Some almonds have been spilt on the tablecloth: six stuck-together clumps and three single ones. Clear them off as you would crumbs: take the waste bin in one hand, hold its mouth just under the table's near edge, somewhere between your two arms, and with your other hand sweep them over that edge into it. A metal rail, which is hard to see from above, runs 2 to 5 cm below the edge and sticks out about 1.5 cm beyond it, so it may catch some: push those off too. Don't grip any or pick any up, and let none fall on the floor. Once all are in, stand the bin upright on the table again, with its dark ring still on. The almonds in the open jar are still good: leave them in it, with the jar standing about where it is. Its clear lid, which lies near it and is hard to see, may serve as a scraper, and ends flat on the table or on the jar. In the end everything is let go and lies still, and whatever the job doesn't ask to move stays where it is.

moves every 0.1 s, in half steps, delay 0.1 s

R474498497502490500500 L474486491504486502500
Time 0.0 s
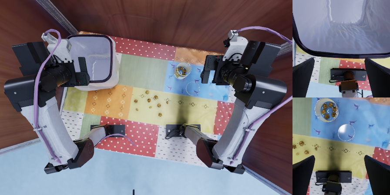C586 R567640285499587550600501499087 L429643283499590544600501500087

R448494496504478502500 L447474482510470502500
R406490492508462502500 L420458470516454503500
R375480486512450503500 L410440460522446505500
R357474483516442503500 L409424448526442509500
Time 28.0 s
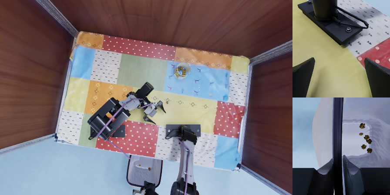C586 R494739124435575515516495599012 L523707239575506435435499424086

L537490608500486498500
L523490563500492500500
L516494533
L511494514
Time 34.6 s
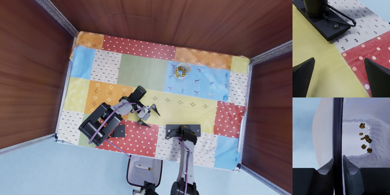C586 R494739124435575515516495599012 L513706235580506441441497419086

L484496627506464496500
L481498601504472496500
L486498553502484498500
L491498522500492498500
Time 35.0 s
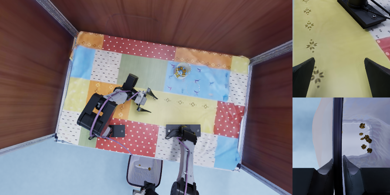C586 R494739124435575515516495599012 L511706254590506457457499410086

L496498504
L496498500
L494500496
L492500494
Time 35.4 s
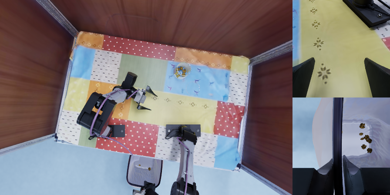C586 R494739124435575515516495599012 L511706256590506458457501410086

L494500492
L494502490
L496500492
L498498496
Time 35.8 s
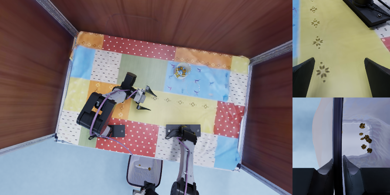C586 R494739124435575515516495599012 L511707255591506458458499409086

L500496498
L500496498
hold
L500496500
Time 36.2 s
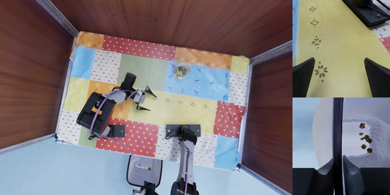C586 R494739124435575515516495599012 L510707255591506458458499409086

L502496502
L502496502
R495500472 L483478513504490508500
R489500442 L465460522505478516500
R486490419 L444438545517462523500
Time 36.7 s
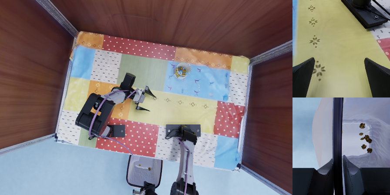C586 R493738121436575516516493598012 L508703255592507462462494408086

R490480412 L432430553520452533500
R497440438494502500490 L422434554514442539500
R500408462488504501490 L419438556512438541500
R501368484486504501490 L414446554502434540500
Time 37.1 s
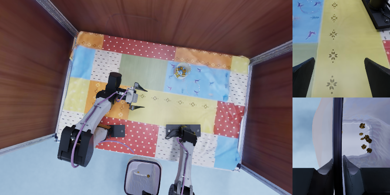C586 R491732111436575517516492598012 L496688262597523490489502401086

R499326488482506503490 L413448556498432540500
R495282480472506505490 L411440562496430538500
R491264472464506506490 L409428568498430536500
R494272492464504506490 L407426564494430534500
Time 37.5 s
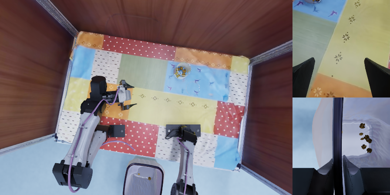C586 R492707112436575517517492598012 L482679268589540520523499403086

R501292516468504504490 L407428560488430533500
R506310544470502501490 L405430557483430531500
R507316560472498501490 L402428553481428529500
R510318576470496501490 L400432547477428527500
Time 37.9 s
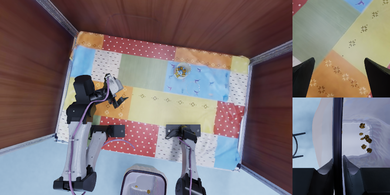C586 R492678118434575510518504598012 L469668274571556543555494416086

R512322588470494503490 L400436545475430525500
R515336605472492503490 L398442543471430525500
R518354617472492503490 L398442539471430525500
R521400643490494496490 L396442535473430527500
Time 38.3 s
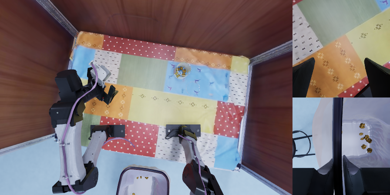C586 R492649134431572498516519597012 L456658278549570552580488441086

R523436657504498492490 L393442533473430527500
R522478665513500487490 L391446529473430529500
R518498663513500487490 L389448527473428529500
R514508664513498487490 L393452521475432529500
